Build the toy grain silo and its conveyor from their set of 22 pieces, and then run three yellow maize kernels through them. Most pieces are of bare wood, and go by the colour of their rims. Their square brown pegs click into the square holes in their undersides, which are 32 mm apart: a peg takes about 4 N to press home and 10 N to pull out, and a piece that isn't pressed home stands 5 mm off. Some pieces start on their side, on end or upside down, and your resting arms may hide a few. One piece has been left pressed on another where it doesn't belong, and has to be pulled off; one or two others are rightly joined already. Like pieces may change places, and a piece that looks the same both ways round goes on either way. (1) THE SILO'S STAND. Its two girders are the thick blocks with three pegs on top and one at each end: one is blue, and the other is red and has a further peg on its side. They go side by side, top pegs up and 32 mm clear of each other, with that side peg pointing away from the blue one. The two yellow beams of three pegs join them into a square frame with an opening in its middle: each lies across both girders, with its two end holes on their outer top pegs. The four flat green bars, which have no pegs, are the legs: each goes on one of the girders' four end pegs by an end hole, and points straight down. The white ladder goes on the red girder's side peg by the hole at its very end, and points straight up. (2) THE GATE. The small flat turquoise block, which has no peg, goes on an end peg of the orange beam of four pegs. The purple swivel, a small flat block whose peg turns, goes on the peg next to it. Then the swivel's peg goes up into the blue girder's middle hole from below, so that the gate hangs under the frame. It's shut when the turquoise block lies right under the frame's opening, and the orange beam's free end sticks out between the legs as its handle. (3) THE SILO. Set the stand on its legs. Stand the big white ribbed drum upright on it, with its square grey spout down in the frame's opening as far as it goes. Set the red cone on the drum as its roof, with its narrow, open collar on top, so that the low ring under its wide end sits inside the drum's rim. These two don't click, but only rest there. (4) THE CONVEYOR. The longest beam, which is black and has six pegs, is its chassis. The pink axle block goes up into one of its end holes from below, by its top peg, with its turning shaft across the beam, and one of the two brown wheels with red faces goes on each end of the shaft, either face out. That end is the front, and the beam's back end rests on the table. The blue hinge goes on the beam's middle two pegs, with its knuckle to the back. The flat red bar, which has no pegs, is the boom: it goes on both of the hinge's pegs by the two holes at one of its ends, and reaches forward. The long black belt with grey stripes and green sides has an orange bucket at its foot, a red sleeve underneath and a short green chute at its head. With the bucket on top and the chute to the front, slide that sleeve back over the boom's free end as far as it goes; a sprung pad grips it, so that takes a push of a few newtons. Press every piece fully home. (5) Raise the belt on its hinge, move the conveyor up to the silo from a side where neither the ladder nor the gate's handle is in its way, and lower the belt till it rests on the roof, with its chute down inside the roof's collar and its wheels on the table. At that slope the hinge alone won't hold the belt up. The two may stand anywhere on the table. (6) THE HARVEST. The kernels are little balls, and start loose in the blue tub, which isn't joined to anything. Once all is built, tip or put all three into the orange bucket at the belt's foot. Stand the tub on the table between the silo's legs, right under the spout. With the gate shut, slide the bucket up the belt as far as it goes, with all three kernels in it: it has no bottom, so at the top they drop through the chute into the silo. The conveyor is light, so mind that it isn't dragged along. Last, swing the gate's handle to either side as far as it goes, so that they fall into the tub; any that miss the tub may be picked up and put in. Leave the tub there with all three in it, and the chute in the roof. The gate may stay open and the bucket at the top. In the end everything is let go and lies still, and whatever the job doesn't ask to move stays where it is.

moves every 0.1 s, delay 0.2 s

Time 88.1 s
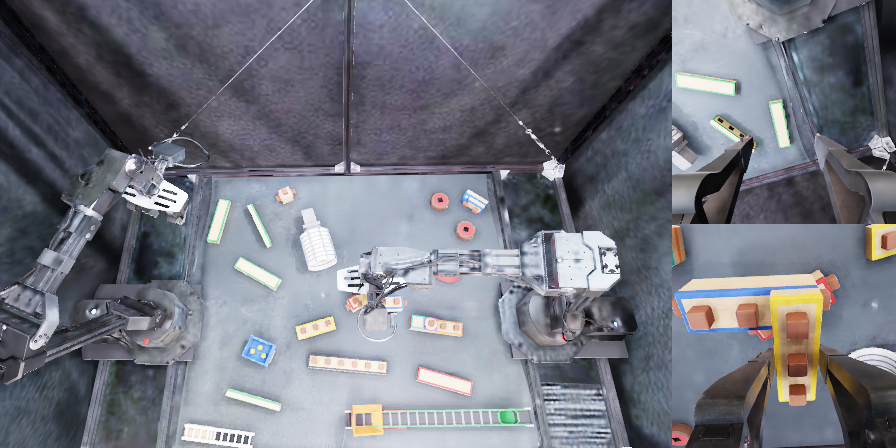C566 R513739314498600501400498493030 L404706344500600499406501534056

R495512483501478498490
R495514483501478498490
R495514485500479499490
R497512489500485499490
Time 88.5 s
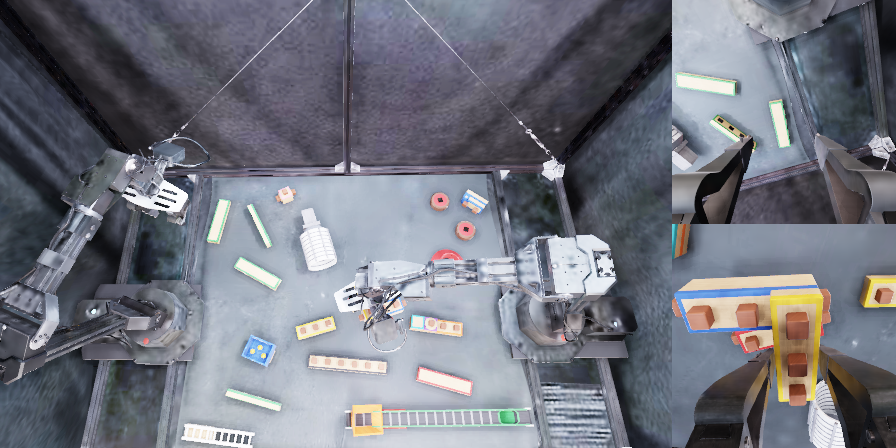C566 R512741308498600502405499468030 L404706344500600499406501534056

R499514495500493499490
R501516498500497498490
R502517499
R504516499
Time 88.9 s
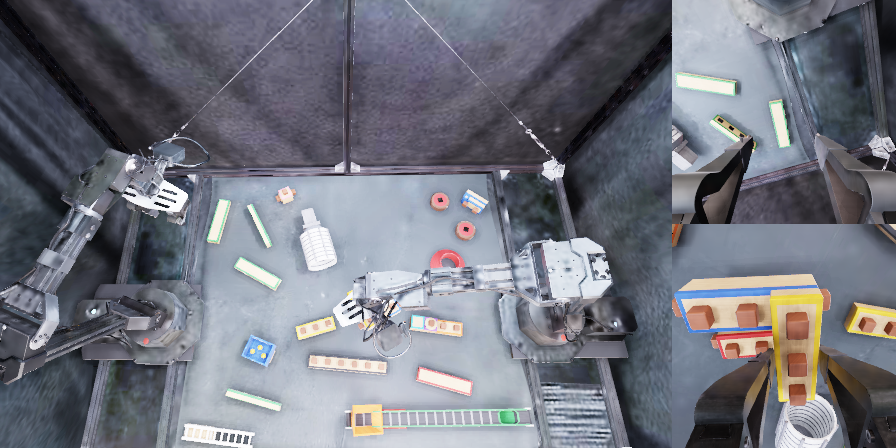C566 R509743304497600502413498451030 L404706344500600499406501534056

R504516499
R504516499
R504515499499498498490
R504512500
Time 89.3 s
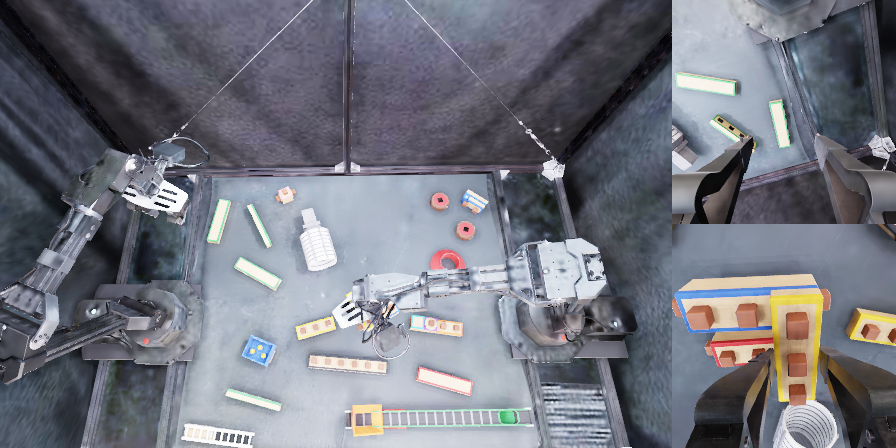C566 R509747304497600502413498450030 L404706344500600499406501534056

R504509499
R504507499
R504507500
R504507499
